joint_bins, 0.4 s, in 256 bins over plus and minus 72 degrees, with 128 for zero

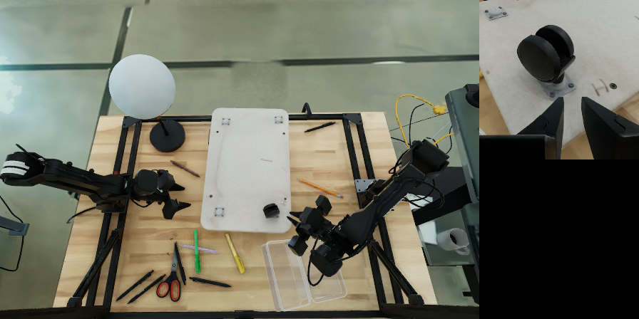R joints 42 88 51 -38 56 69, -84 -152 138, 52 67 -54, 80 -60 3, 12. L joints 3 57 0 19 -3 -29, 21 214 32, 10 -78 -62, 86 38 -35, 80. Camera -315 0 1023, 44 1 -90, -1 -100 -1

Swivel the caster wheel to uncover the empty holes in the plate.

120 136 153 91 108 150 56 128 128 128 128 128 128 255
